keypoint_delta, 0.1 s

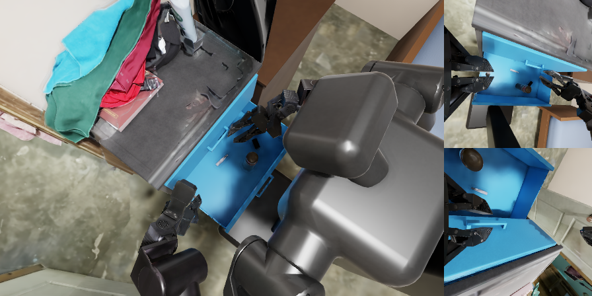R 43 935 306, -75 59 -30, -65 -57 49, 30. L -87 813 62, 23 87 44, 88 0 -47, 10. Camera 835, 0 96 27, 100 0 0

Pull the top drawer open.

R489506502497497502503502497 L500500500491500505508500496
